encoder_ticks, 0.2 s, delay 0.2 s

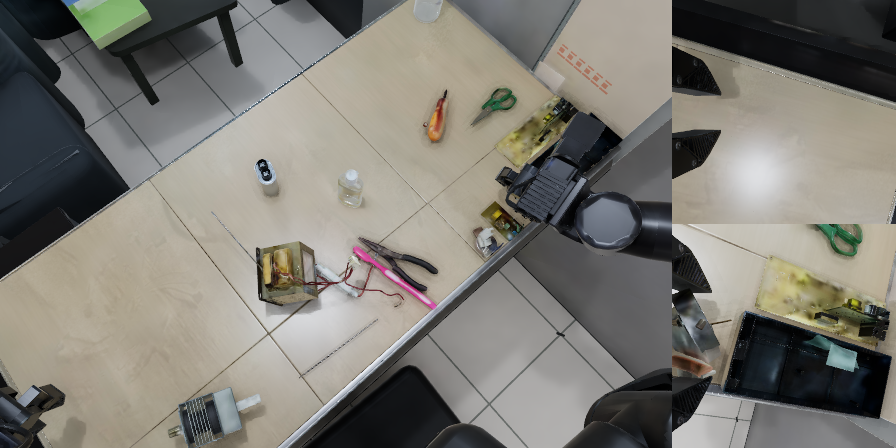R joints 84 -77 -55 -132 -136 -24 -71, 291 -518 41, 15 -40 -91, -95 -32 -1, 74. L joints -90 74 -89 -102 158 41 74, 443 361 132, 17 6 -98, 32 -95 0, 32. Camera 212 -8 904, 26 -19 -95, -59 -81 0
3009,1173,1425,545,495,1771,1246,74,1023,2894,1031,887,3847,2513,2891,32

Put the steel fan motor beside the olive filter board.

3022,1141,1460,565,494,1737,1277,33,1023,2894,1031,887,3847,2513,2891,32
